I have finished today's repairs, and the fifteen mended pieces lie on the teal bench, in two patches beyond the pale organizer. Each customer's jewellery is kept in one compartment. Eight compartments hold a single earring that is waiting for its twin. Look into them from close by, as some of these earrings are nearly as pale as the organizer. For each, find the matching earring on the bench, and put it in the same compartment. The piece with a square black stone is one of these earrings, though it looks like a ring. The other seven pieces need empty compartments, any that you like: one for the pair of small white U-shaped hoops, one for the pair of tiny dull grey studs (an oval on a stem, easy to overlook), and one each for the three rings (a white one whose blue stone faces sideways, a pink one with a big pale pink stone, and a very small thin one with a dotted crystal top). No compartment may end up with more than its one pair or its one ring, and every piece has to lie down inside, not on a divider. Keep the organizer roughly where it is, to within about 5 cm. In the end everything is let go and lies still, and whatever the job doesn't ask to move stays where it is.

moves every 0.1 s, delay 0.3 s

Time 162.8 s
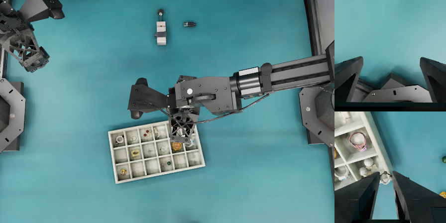C578 R509686285506600498512501599012 L415672321499600499561500421063

R474492471499489502490
R479493472499490502490
R482493476499489502490
R483493481499489503490
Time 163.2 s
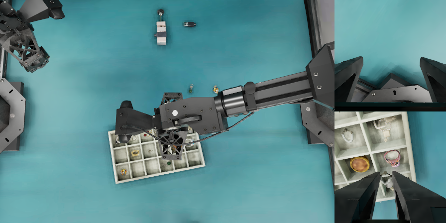C578 R502687275506600499499501600012 L415672321499600499561500421063

R485493484499489503490
R487492487499492503490
R490494492499495502490
R493497496499498502490
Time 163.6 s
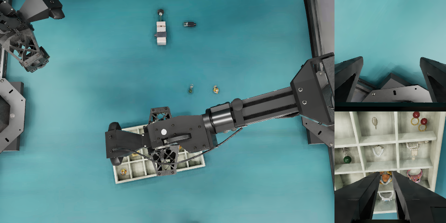C578 R498688269506600500488501599012 L415672321499600499561500421063

R494498497499499503490
R494497498499499503490
R495498499
R496500500
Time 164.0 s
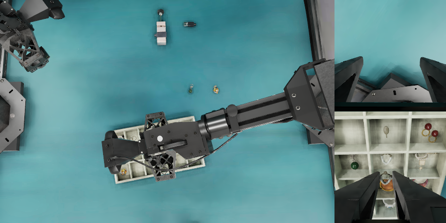C578 R496689267506600500483501598012 L415672321499600499561500421063

R496499501
R497498501
R497495501
R497494501
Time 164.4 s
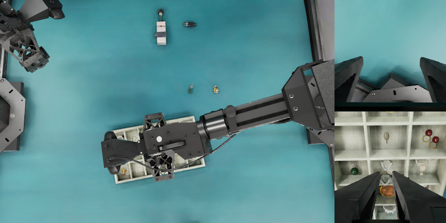C578 R496691267505600499482502598012 L415672321499600499561500421063

R497494501
R498494501
R498495500
R498495500
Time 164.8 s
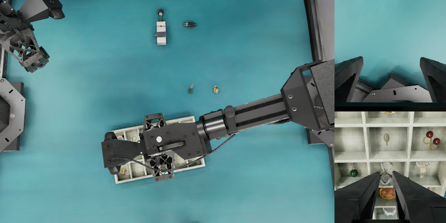C578 R495691267505600499482502598012 L415672321499600499561500421063

R498495500
R498495501
R498495500
R498495500
R499496501
R499496500
R498497500
hold
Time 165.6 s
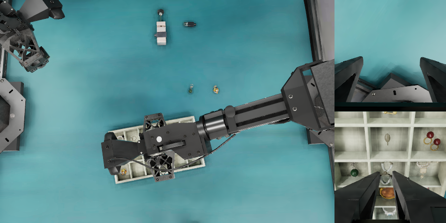C578 R495691267505600499481502598012 L415672321499600499561500421063

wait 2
R499500501
R499501502
R499504502
R499507501
R499509500
R500510500
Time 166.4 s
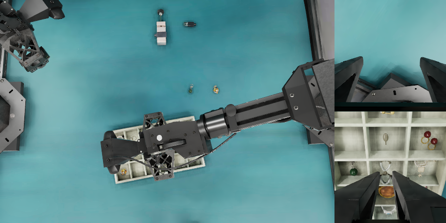C578 R495690267504600499482502598012 L415672321499600499561500421063

R502511500
R504513501
R504513501
R505513501
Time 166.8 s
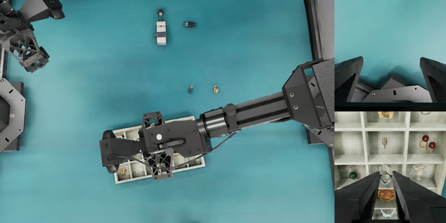C578 R494690267502600498482502598012 L415672321499600499561500421063

R505513501501499497490
R506513501501499497490
R505510501
R503507500
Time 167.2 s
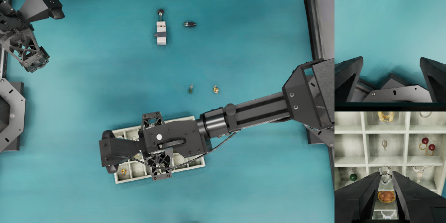C578 R493691267502600498482502598012 L415672321499600499561500421063

R501503500
hold
hold
hold
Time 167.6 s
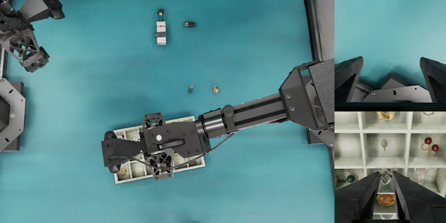C578 R495693267504600499481502598012 L415672321499600499561500421063

R500500500500500500514
R501501500500500500506
hold
hold
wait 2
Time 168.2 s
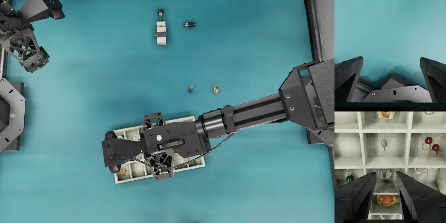C578 R495694267504600499481502598019 L415672321499600499561500421063

R497493499
R494487498
R493479498
R494476498
R497480501499493501500
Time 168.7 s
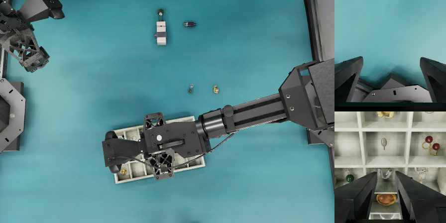C578 R495693267505600499481502598018 L415672321499600499561500421063

R499483505499485502500
R502483514499481503500
R507485523499480503500
R512488531499481502500
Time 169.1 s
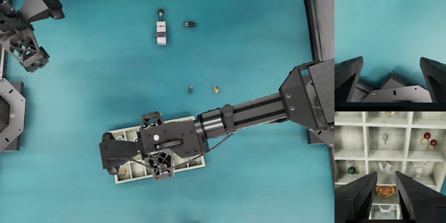C578 R495690268507600500475502597018 L415672321499600499561500421063

R515490535499481502500
R516492537499481502500
R516492536499481502500
R516492535500481502500
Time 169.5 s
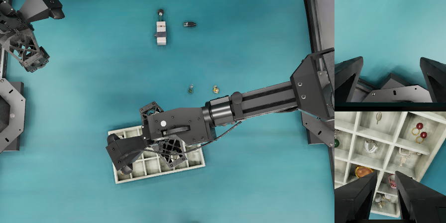C578 R499688277507600500447504584018 L415672321499600499561500421063

R517494535500481502500
R518494536500480502500
R518496535499480502500
R517496535499482501500
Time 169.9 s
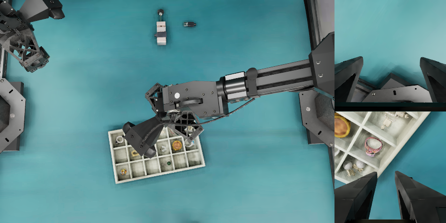C578 R504687287506600500428504570018 L415672321499600499561500421063

R515497530499485501500
R512497524500488501500
R510498518500487501500
R508498514500485501500
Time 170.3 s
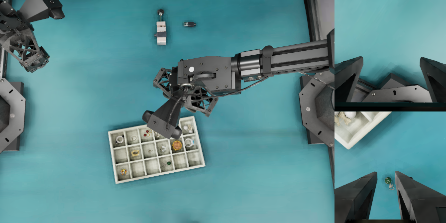C578 R510687301506600501411505546018 L415672321499600499561500421063

R506498510499488501500
R503501506499495501500
R501504503
R501506501
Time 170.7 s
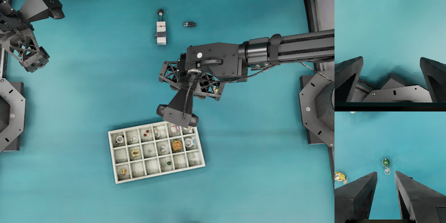C578 R513688306505600501404505529018 L415672321499600499561500421063

R501506500
R501508500
R502510499
R502510498
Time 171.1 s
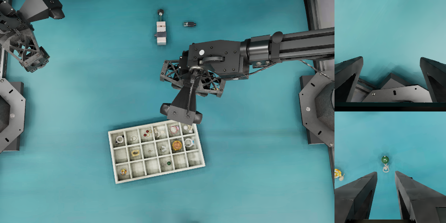C578 R513689306504600501404503528018 L415672321499600499561500421063

R503508498
R502506498
R502505498
R502504499
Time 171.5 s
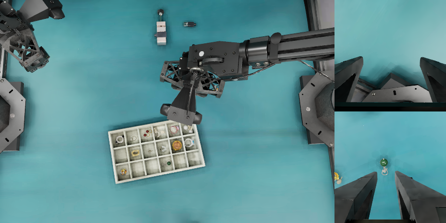C578 R513690306503600501404503528018 L415672321499600499561500421063

R502504499
R502504499
R502503498
R501502499
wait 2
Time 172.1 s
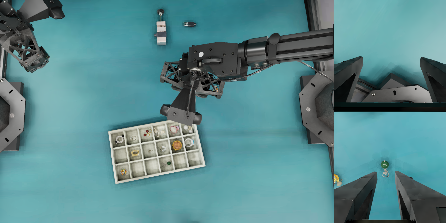C578 R513691306504600500404504529018 L415672321499600499561500421063

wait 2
R501505499
R500508498
R500509499
R499506498
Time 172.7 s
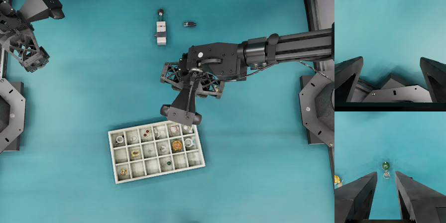C578 R513692306504600500404504529018 L415672321499600499561500421063

R499506498
R499507498
R500506499
R500506499
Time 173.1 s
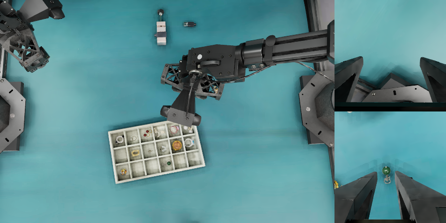C578 R514694306505600500404504529018 L415672321499600499561500421063

R500505499
R499503499
R499502499
hold
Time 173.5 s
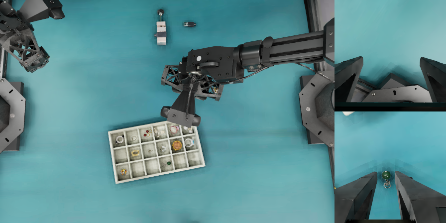C578 R514697306504600500404504529018 L415672321499600499561500421063

hold
hold
R500500499501499500482
R500500499501499500482
R500499499501500500493
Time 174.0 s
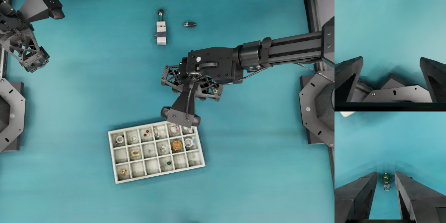C578 R514697306505600500404504529018 L415672321499600499561500421063

R500500499500500500493
R500500499500500500493
hold
hold
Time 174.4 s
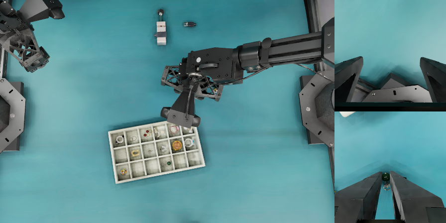C578 R514697306505600501404504529007 L415672321499600499561500421063

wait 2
R497492500
R494483500
R493474500
R492467502
R493470501501509503494
R492476500501517503493
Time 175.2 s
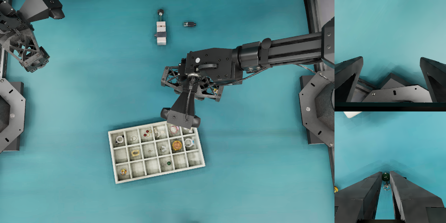C578 R514696306507600501404506529007 L415672321499600499561500421063

R491481496501521503494
R490482493501522503494
R489484489501522504494
R488486487501522504494
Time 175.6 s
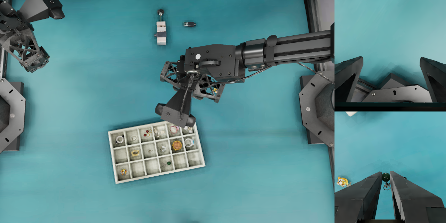C578 R514690305508600500411507545007 L415672321499600499561500421063

R488487487501522504494
R487488486500522503494
R488490487500523503493
R488492487500523503494
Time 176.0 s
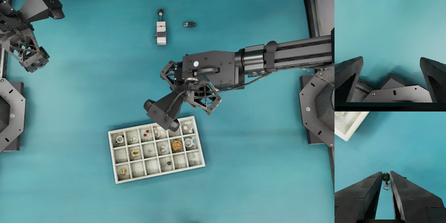C578 R513688300507600500428505569007 L415672321499600499561500421063

R489494486501522502494
R489496486500522501494
R489495486500522501494
R489496487500523502494
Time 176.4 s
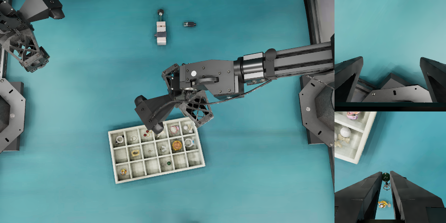C578 R511686294506600499451504587007 L415672321499600499561500421063

R489496486500523502494
R489496485500522502494
R488495486500522502494
R489495486501522502494
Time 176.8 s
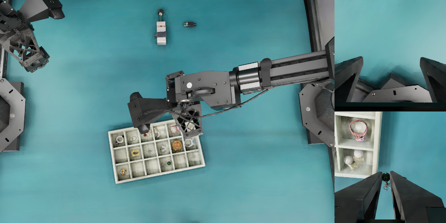C578 R510686289506600498475503597007 L415672321499600499561500421063

R489495486500523501494
R489496486500523501494
R488495487501522502494
R489495486501522502494
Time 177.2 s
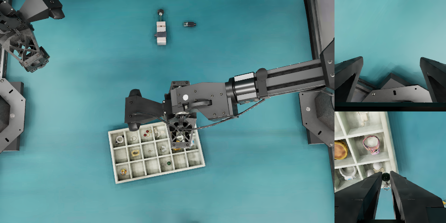C578 R508686283506600498508502600007 L415672321499600499561500421063

R488495486500522502494
R488495486500522502494
R488495487500523502494
R489495486500523502494
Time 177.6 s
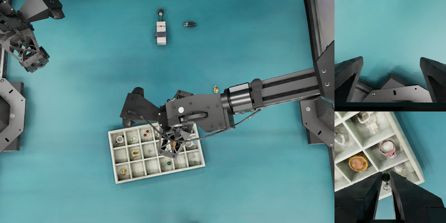C578 R506686277505600498536500593007 L415672321499600499561500421063

R489495486500522502494
R489496486501522502494
R488495485501522502494
R488495486501522502494
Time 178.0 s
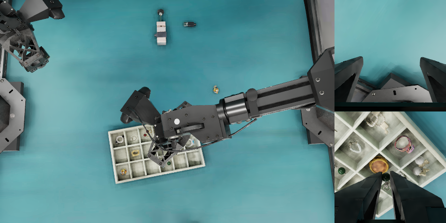C578 R505687272504600497559500581007 L415672321499600499561500421063

R488495486500522502494
R489495487500522502494
R489495487500522502494
R488495486501522502494
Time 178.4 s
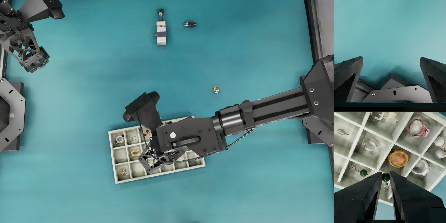C578 R503687265504600498580499560007 L415672321499600499561500421063

R489496488500522502494
R491496492500522502494
R492499497500514502494
R493503500500506502494
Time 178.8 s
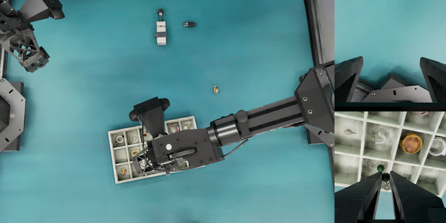C578 R501687259503600498594498535007 L415672321499600499561500421063

R493504501501502502494
R494503501
R495503503
R495503504
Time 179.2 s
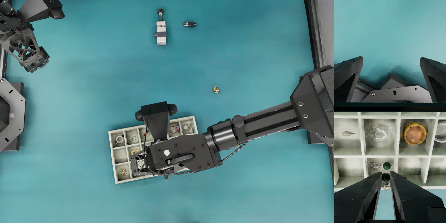C578 R500689257502600498598498520007 L415672321499600499561500421063

R496504505
R496503505
R497501506
R497498506
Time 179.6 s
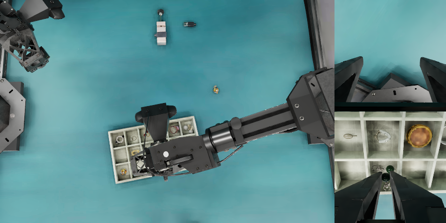C578 R499692257502600498598499520007 L415672321499600499561500421063

R497498506
R497497506
R497498506
R497497505
R498497504
R498497503
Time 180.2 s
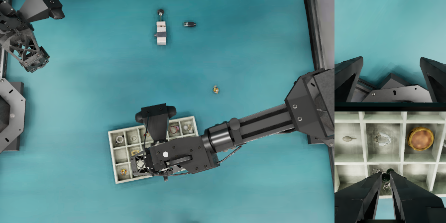C578 R499693257502600498598499520007 L415672321499600499561500421063

R498498502
R499498501
R499498499
R499498500
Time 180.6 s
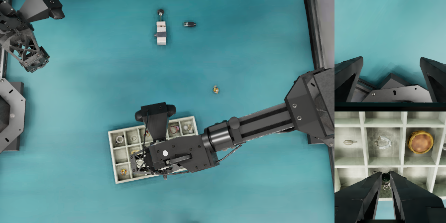C578 R499693258501600499598499519007 L415672321499600499561500421063

R499498500
R499498500
R499498500
R499498499
R499498500
R499498500
R499498499
R499498499
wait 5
R499499500499500501514
R500500500500500500506
hold
hold
hold
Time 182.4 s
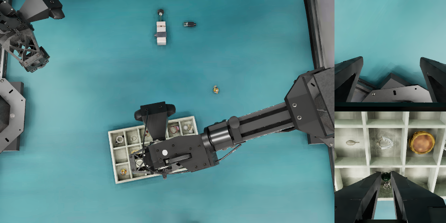C578 R498692258501600498598500519012 L415672321499600499561500421063

hold
R498489500
R496478499
R498479503500499501500
R503486507
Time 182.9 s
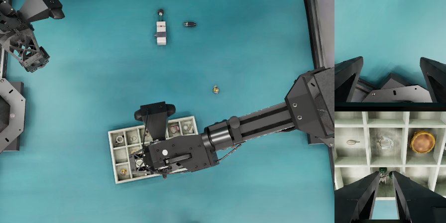C578 R498692258501600499598499519013 L415672321499600499561500421063

R512494519500498501512
R521500529500497500512
R519502528500498499508
R521503529
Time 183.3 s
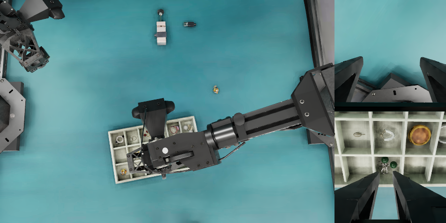C578 R498686259500600498598500521015 L415672321499600499561500421063

R525504529
R527504532500498499500
R528505534
R528505534
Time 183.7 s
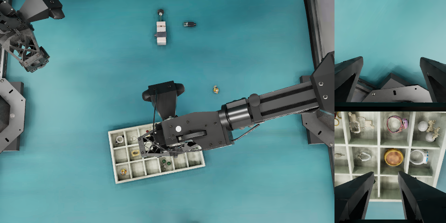C578 R505685269500600498597501523025 L415672321499600499561500421063

R529506534500499498500
R529507534500498498500
R529508533
R529507533500499499500
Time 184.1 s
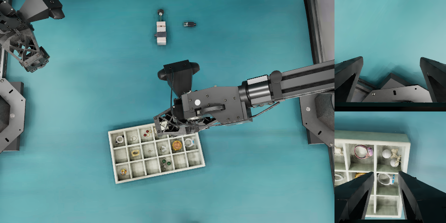C578 R513685281499600498597501525025 L415672321499600499561500421063

R529508533500498498500
R528508533
R527509529
R521508520500499498500
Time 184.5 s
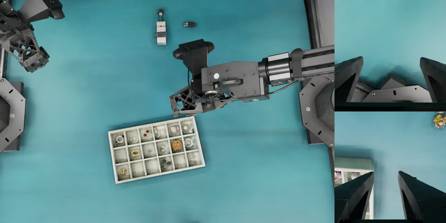C578 R522685293499600498596502527025 L415672321499600499561500421063

R518509516
R516510514500498498500
R516510514500498497500
R513509510499499497500
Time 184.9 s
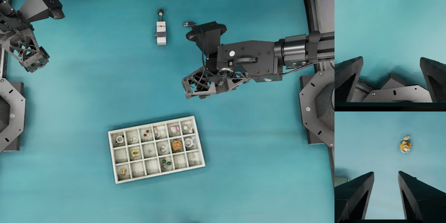C578 R529685302499600498596502528025 L415672321499600499561500421063

R509512504
R506515500
R505517498
R506517498499499497500
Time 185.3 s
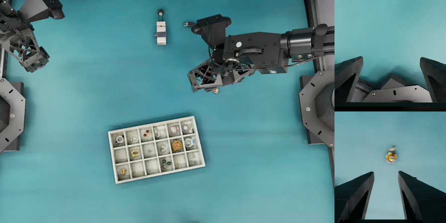C578 R532685307499600498596502529025 L415672321499600499561500421063

R507519497499499496500
R507520496499500496500
R507519495499500496500
R507517496499500496500
